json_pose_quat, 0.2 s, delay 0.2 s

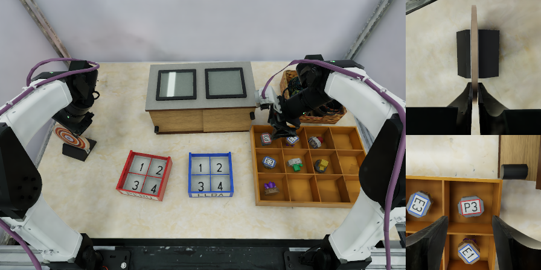R 367 -199 105, 0 62 -79, 100 2 2, 52. L 353 401 108, 8 66 -75, 93 -32 -18, 6. Camera -5 -5 709, 50 2 -87, 0 -100 -2
{"right": {"position": [0.367, -0.199, 0.105], "rotation": [0.228, -0.658, -0.678, -0.234], "gripper": 0.052}, "left": {"position": [0.353, 0.401, 0.108], "rotation": [0.267, -0.778, -0.519, -0.231], "gripper": 0.006}}

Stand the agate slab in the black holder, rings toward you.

{"right": {"position": [0.372, -0.196, 0.077], "rotation": [0.225, -0.657, -0.679, -0.237]}, "left": {"gripper": 0.000}}
